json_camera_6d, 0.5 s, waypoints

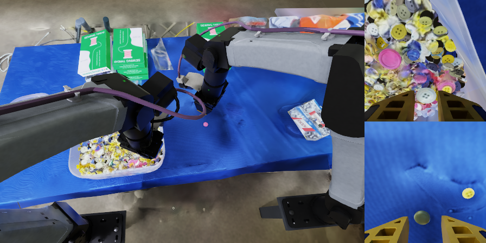R 80 -52 623, -4 45 89, 53 -75 40, 26. L -98 73 509, -4 45 89, 93 35 -13, 18. Camera 552, 4 -45 -89
{"right": {"position": [0.080, -0.052, 0.623], "rotation": [-0.848, -0.488, 0.207, 0.528, -0.749, 0.400], "gripper": 0.026}, "left": {"position": [-0.098, 0.073, 0.509], "rotation": [0.373, -0.823, 0.428, 0.927, 0.350, -0.135], "gripper": 0.018}}

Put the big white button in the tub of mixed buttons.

{"right": {"position": [0.080, -0.044, 0.633], "rotation": [-0.848, -0.484, 0.217, 0.530, -0.749, 0.398], "gripper": 0.027}, "left": {"position": [-0.098, 0.073, 0.509], "rotation": [0.373, -0.823, 0.428, 0.927, 0.350, -0.134], "gripper": 0.005}}
